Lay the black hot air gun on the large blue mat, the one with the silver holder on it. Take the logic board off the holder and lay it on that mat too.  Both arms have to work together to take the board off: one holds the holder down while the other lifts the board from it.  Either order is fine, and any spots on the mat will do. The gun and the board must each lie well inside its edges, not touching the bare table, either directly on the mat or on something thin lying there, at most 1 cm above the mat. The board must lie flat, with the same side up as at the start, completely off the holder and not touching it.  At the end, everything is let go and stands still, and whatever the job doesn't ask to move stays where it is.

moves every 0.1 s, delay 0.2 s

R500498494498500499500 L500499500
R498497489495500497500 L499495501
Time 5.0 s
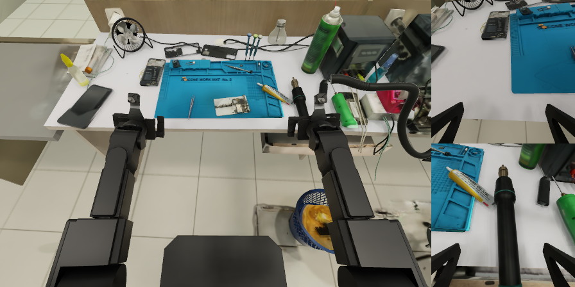C560 R575629350509553584599486498099e581605232 L440628350493554584599512500099e434605233

R498489480494501495491 L499492501
R497488473492501495491 L499491501
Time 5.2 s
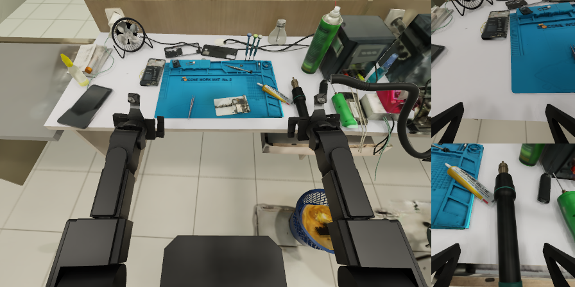C560 R576629349511556582599484497099e581605232 L440628350493554584599512500099e434605233

R494492477494499496495 L499489502
R495491483496499496494 L499489502
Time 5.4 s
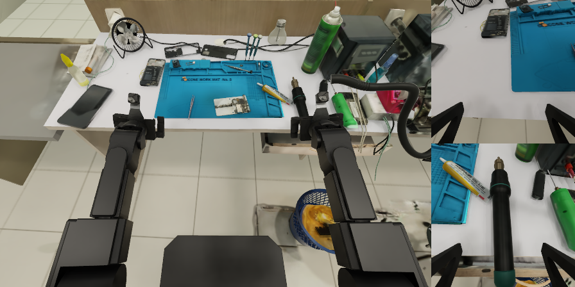C560 R576627343515562577598481497090e581605230 L440628350493555583599512500099e434605233

R498492485496500496494 L498490502
R498493484497499497500 L498490502
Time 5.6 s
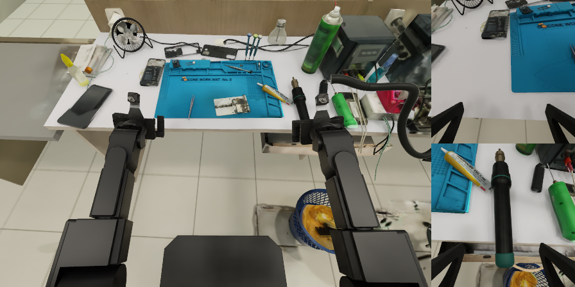C560 R576626341516564575598479497088e581605228 L440627350493555583599512500099e434605233

R498496485496499497500 L498491502
R499496488497499497500 L499491502
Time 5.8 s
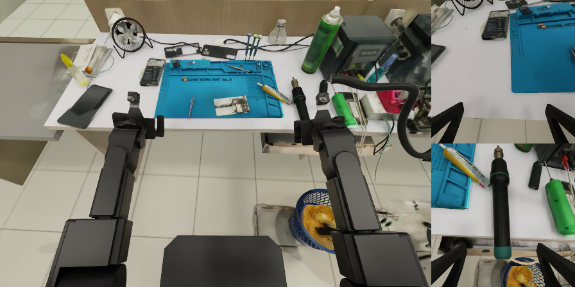C560 R576624338518566573597477497084e581605227 L440627350493555583599513500099e434605233

R498497492499499497500 L498492502
R499498492498499497500 L498492502
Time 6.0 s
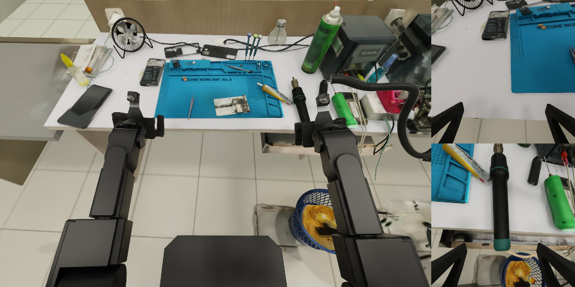C560 R576623336519568571597476497084e581605226 L440627350493555583599513500099e434605233

R498500489497499498500 L498492502
R498498490498499498500 L499492502
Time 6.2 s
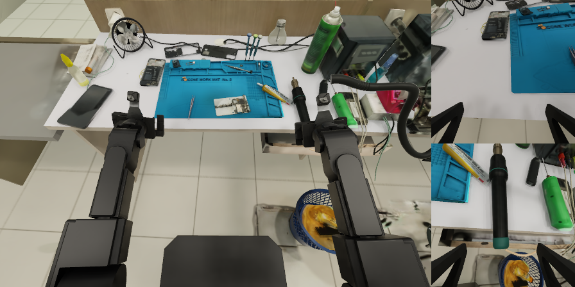C560 R576623335520568570597475497084e581605226 L440627350493555583599513500099e434605233

R499498490498499497500 L499494501
R499499493498498498500 L499496500
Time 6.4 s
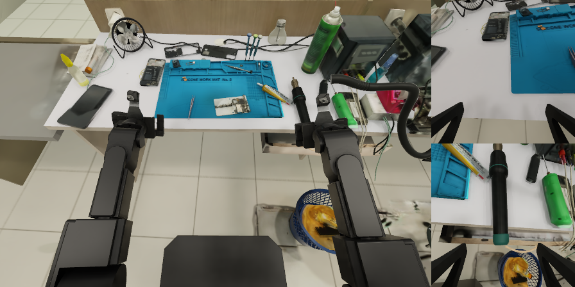C560 R576622334521569569597474497084e581605225 L440625350493554584599513500099e434605233

R498500495 L499498500
R499501496
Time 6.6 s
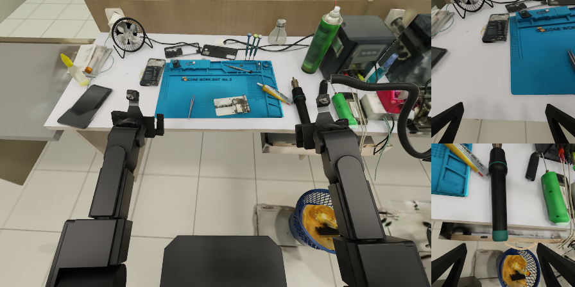C560 R576622333522570568596473497084e581605225 L440625350493554584599512500099e434605233

R498501496
R498501496
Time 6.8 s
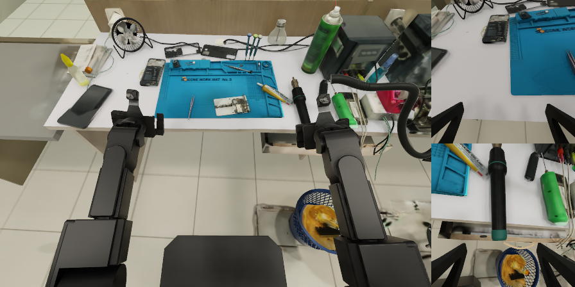C560 R576622333522570568596473497084e581605225 L440625350493554584599512500099e434605233

R498501496
R499502497
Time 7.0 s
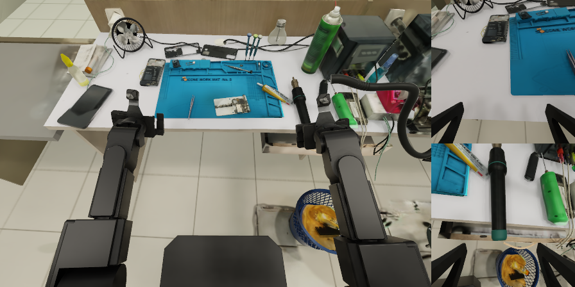C560 R576622333522570568596472498084e581605225 L440625350493554584599512500099e434605233

hold
hold
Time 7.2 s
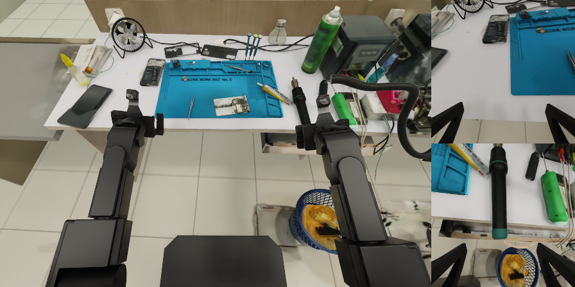C560 R576622332521570568596472498084e582605224 L440625350493554584599512500099e434605233

hold
hold
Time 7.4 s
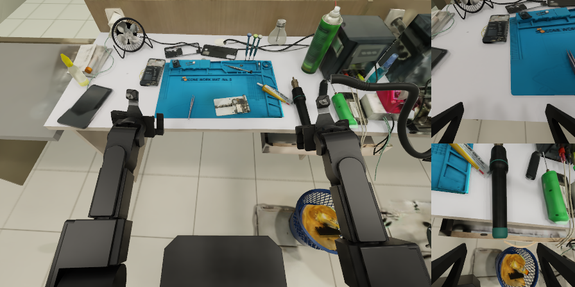C560 R575622332521570568596472499084e582605225 L440625350493554584599512500099e434605233

B505501501
B510502501
B514503501
B518504500
B520505500
B521505500
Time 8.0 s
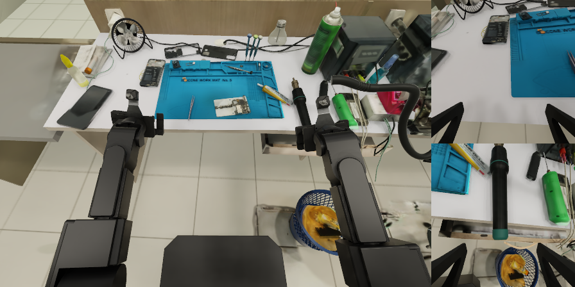C560 R575622333521570568596472499084e582605225 L440625351493554584599512500099e434605234

B521506500
B521506500
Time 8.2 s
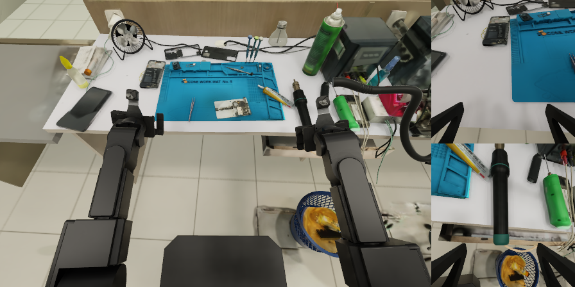C560 R574624332521570568596472498084e580607224 L439627351493554584599512500099e432607233

B520506500
B520505500
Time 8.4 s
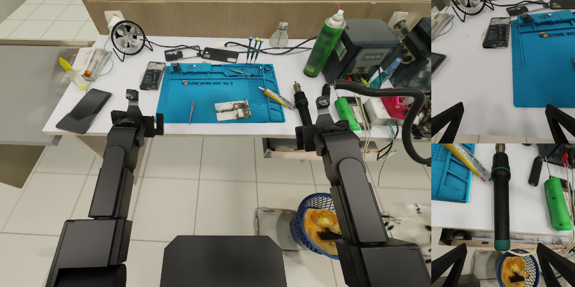C560 R577623334522570568596472498084e582606226 L442625354494554584599512499099e434606236

B520505500
B520505500
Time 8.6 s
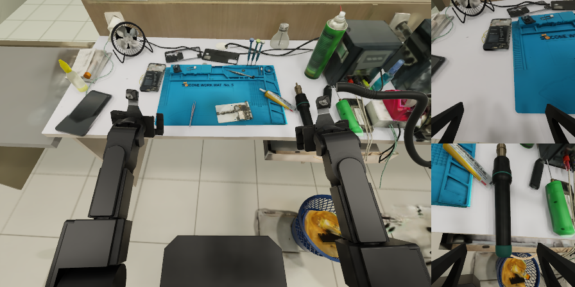C560 R574622335521570568596472498084e580604228 L439624354493554584599512500099e432605237

B520505500
B521505500
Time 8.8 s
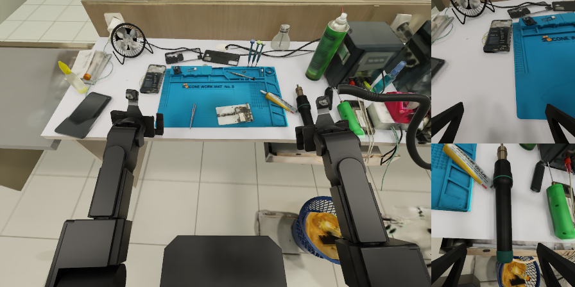C560 R574622335521570568596472498084e580604228 L439624354493554584599512500099e432605237

B521505500
B521505500
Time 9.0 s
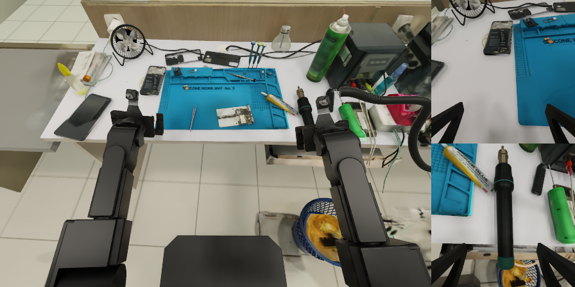C560 R576619330521570568596472499084e583602223 L441622349493554584599512500099e434602231

B520506500
B520506500
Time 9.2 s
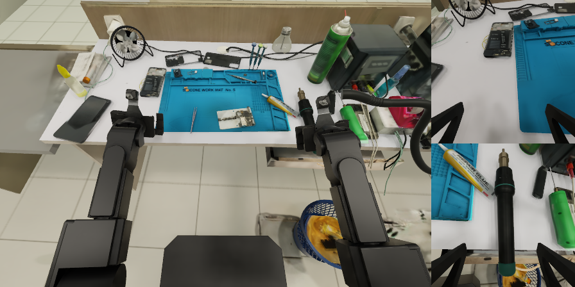C560 R576627332521570568596472500084e583609224 L440629349492554584599512501099e435609232

B520506500
B520505500
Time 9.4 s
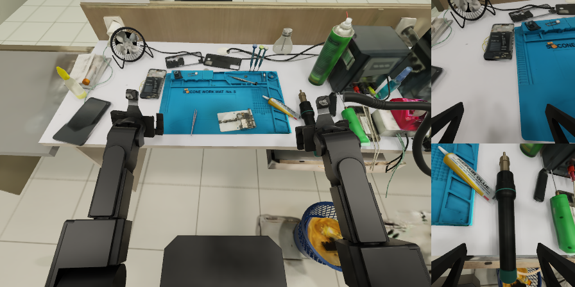C560 R578626332521570568596472499084e585608224 L443628350493554584599512501099e436608232

B520505500
B520505500
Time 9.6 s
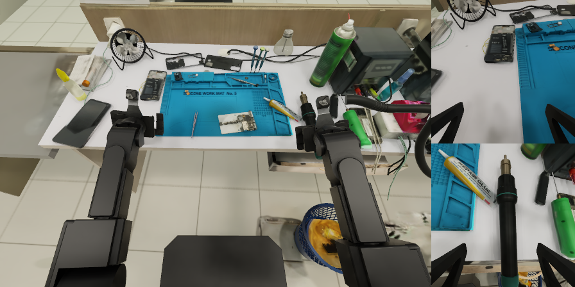C561 R574625330521570568596472500084e581608222 L438627347492554584599512501099e433608230

B520505500
B521505500
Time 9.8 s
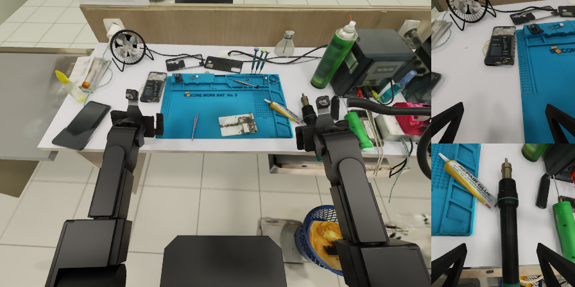C561 R574625330521570568596472500084e581608222 L438627347492554584599512501099e433608230

B521505500
B521505500
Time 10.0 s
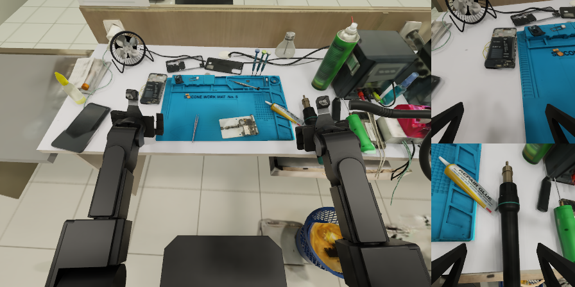C560 R573623334521570568596472499084e580605226 L438625352493554584599512501099e432605234

B521506500
B520506500
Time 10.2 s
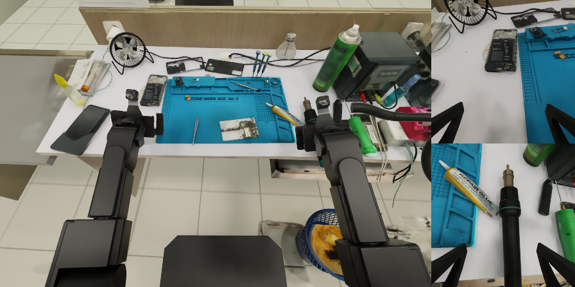C560 R575622334520570568596472500084e583605226 L440624350492554584599512501099e434605233

B520506500
B520505500
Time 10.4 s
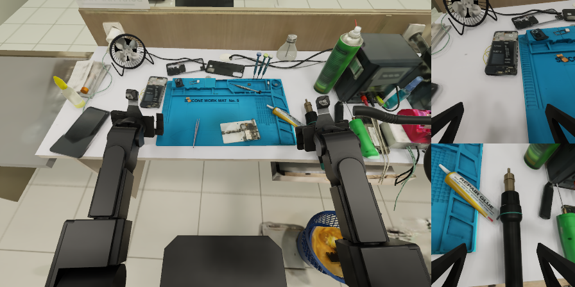C560 R575623333521570568596472499084e581606225 L440626351493554584599512500099e433606233

B515504500
B511503500
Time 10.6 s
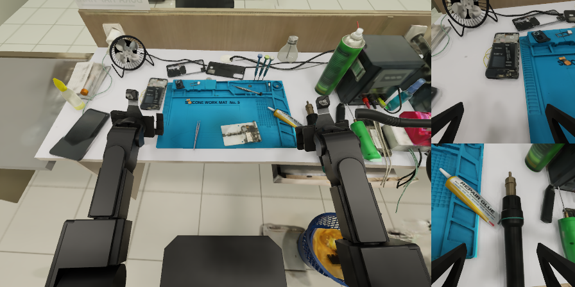C559 R574623338521570568596472499084e581605230 L439625355492554584599512501099e433605238

B506502500
hold
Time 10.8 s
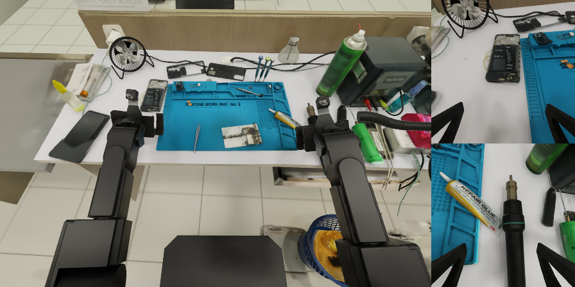C561 R578623332521570568596472499084e585606224 L443626351493554584599512500099e436606233

hold
hold
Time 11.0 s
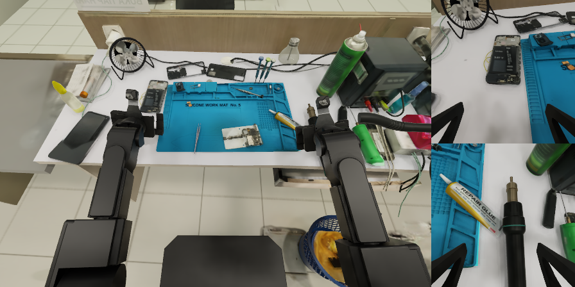C560 R574626331521570568596472499084e580609223 L438628349493554584599512500099e432609232

R503502495497501498494
R506504491493502496494
R508503489491502494486
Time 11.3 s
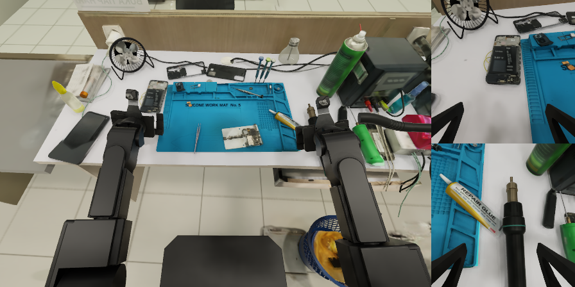C560 R574627330522571567596472499081e580609223 L438628349493554584599512500099e432609232

R508502490492502494490
R507501492494502494495
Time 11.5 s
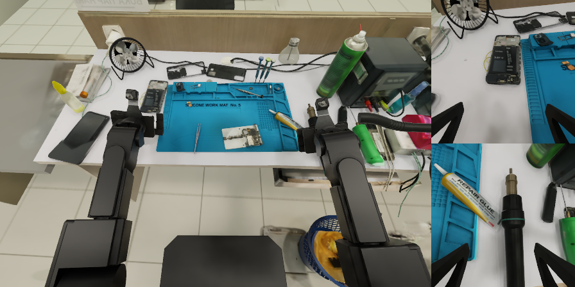C560 R575628327525575561595469500073e580608223 L438628349493554584599512500099e432609232

R505500494495501495500
R504500496496500497500
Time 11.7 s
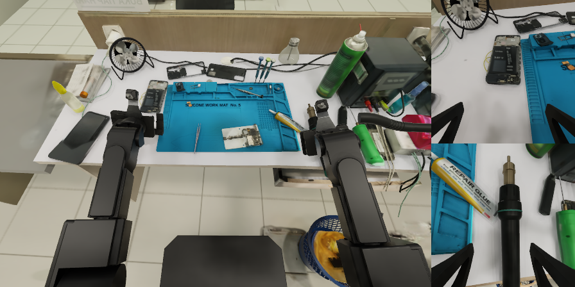C560 R576629325529577556594465500067e581608223 L438628349493554584599512500099e432609232

R506499497497501497495
R506499496497501496495
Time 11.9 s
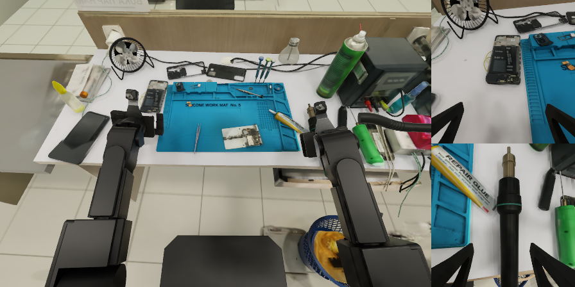C560 R577630324530579553593464501067e581608223 L438628349493554584599512500099e432609232

R505499496496501496500
R504499497497501497500
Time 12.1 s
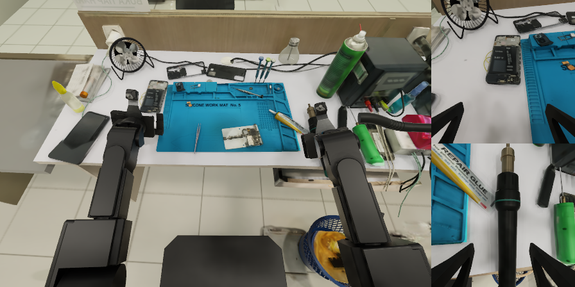C560 R578630323532580551592462501062e582608223 L438628349493554584599512500099e432609232

R503498501
R502497502e496501501
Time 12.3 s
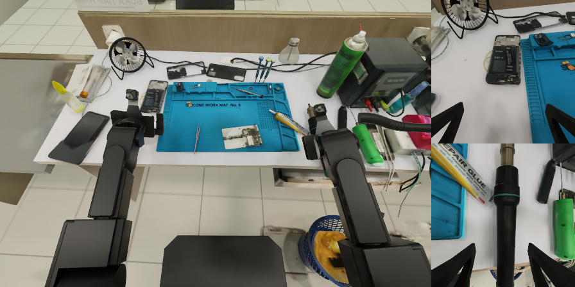C560 R578630321534581548592460502062e582608223 L438628349493554584599512500099e432609232

R502497502e496501501
R501497502
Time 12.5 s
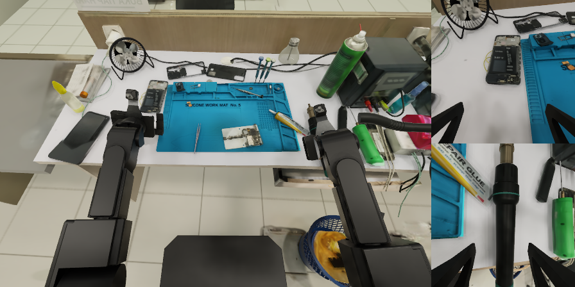C560 R578630321534581548591459503062e582608223 L438628349493554584599512500099e432609232

R502497502
R502497502
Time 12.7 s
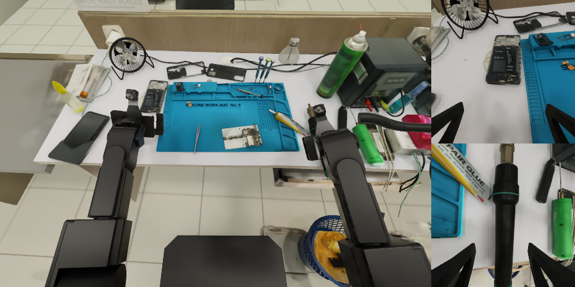C560 R579630321535581548591459503062e582608223 L438628349493554584599512500099e432609232

R501498502
R500498502
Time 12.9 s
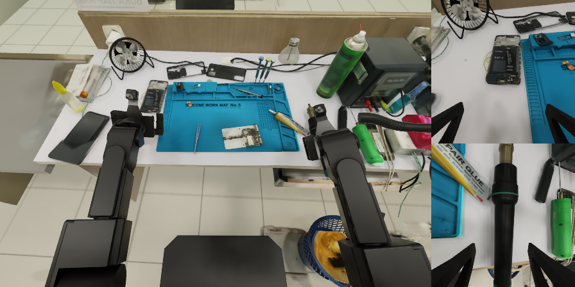C560 R579630321535580548591459503062e582608223 L438628349493554584599512500099e432609232

R499499502
R498499502
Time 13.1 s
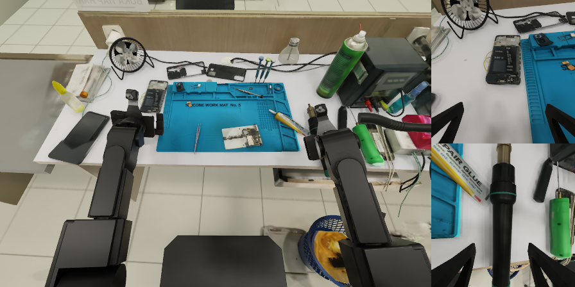C560 R579630321535580548591459502062e582608223 L438628349493554584599512500099e432609232

R498499501
hold
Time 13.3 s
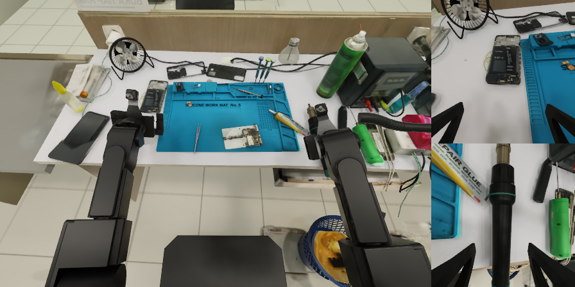C560 R579630322535580548591459502062e582608223 L438628349493554584599512500099e432609232

hold
hold
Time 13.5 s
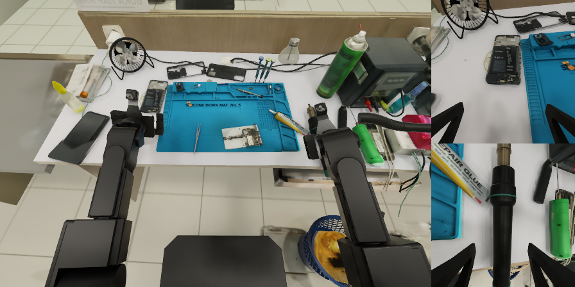C560 R579630322535580548591459502062e581608224 L438628349493554584599512500099e432609232

R502505503
R505510506
R509518510
R512528511497500500500
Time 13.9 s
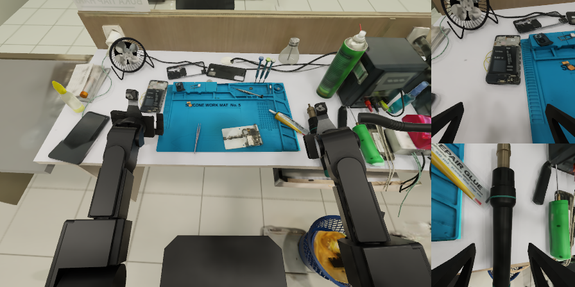C560 R579629323535579551591459502062e581608224 L438628349493554584599512500099e432609232

R512529508496500500494
R512525505496500500494
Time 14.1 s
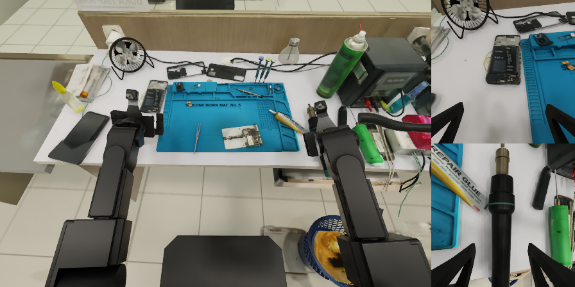C560 R580632326534579551591459502062e581608226 L438628349493554584599512500099e432609232

R510521503496500500500
R510518503497501499500
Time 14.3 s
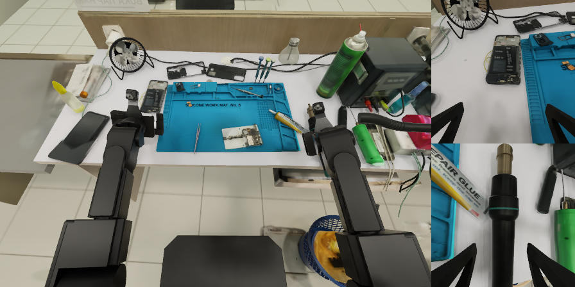C560 R581636328534579551591460502056e581608227 L438628349493554584599512500099e432609232

R509513501497501499500
R508510498497501499500
